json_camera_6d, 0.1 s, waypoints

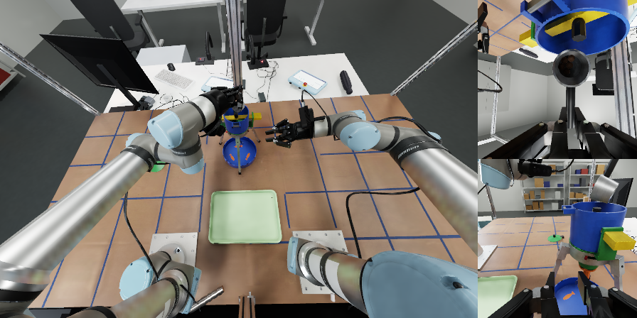R 128 -100 590, -92 11 38, 5 -91 40, 32. L 0 -247 483, 53 -60 59, -84 -48 26, 12. Camera 813, -5 -41 -91
{"right": {"position": [0.128, -0.100, 0.590], "rotation": [-0.392, -0.391, -0.833, 0.054, -0.913, 0.404], "gripper": 0.032}, "left": {"position": [0.000, -0.247, 0.483], "rotation": [-0.130, 0.635, 0.762, -0.835, -0.484, 0.261], "gripper": 0.012}}

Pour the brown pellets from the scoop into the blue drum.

{"right": {"position": [0.128, -0.100, 0.590], "rotation": [-0.393, -0.394, -0.831, 0.057, -0.912, 0.405], "gripper": 0.032}, "left": {"position": [-0.016, -0.221, 0.475], "rotation": [0.053, 0.402, 0.914, -0.836, -0.483, 0.260], "gripper": 0.000}}
